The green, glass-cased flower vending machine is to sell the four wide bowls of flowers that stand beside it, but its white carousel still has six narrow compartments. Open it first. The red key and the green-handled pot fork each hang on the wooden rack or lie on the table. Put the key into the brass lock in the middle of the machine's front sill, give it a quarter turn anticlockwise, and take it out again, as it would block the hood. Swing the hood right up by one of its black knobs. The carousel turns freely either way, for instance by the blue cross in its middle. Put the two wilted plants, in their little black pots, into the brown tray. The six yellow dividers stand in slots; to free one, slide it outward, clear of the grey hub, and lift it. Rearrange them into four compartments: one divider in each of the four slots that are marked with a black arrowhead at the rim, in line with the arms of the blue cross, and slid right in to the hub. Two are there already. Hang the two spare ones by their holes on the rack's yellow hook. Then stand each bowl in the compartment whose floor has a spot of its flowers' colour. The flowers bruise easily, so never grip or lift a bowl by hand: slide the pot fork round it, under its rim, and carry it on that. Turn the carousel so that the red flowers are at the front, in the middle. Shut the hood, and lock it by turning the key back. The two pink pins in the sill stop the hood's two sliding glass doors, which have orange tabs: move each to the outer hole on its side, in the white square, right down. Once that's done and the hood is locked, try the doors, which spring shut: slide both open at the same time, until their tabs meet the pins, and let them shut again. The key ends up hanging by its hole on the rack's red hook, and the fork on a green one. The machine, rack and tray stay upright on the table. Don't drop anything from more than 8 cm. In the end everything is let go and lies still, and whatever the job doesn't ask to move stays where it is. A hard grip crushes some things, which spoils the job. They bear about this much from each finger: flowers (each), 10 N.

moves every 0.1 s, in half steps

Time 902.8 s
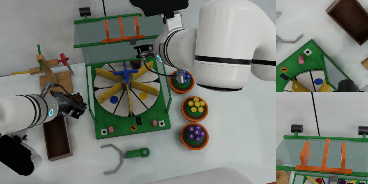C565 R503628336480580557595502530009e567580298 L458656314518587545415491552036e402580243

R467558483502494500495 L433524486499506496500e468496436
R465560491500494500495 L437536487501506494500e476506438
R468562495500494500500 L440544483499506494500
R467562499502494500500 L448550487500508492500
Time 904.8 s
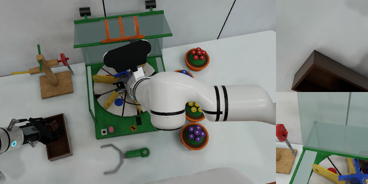C565 R489667338474579556591501541000e563595290 L437690309536583542424500565042e404596226

R527504510
R526504514
R519502508
R514502509
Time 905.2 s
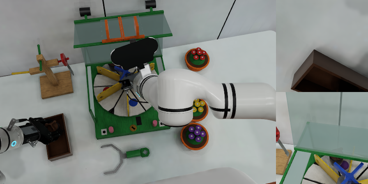C565 R493668340475579557591500541000e566595291 L437690309536583543424500565042e404596226

R511502508
R509502508
R509502508
R508502510
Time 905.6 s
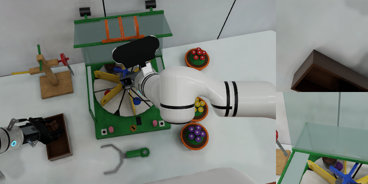C565 R493668341475579556591500541000e567595291 L437690309536583543424500565042e404596226

R508502512
R508502512
R506502509
R505500507
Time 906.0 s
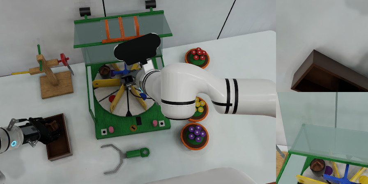C565 R494668343475579556591500541000e567594291 L437690309536583543424500565042e404596226

R503500505
R503500505
R504500503
hold
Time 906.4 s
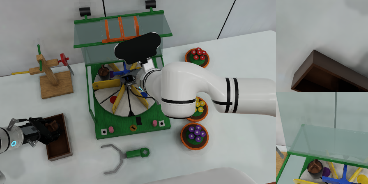C565 R494668343475579556591500541000e567594292 L437690309536583543424500565042e404595226

hold
hold
R505482495 L498476498
R506464489 L497452495
R507460485500496500500 L491444494
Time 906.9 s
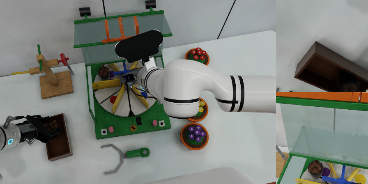C565 R495663341475579556591500541000e569593293 L437684308536583543423500564042e401592225

R510462484498492498500 L488446491
R523482470495488495510 L491470494
R529500457493482494510 L495492497
R537522451493482494516 L501502496
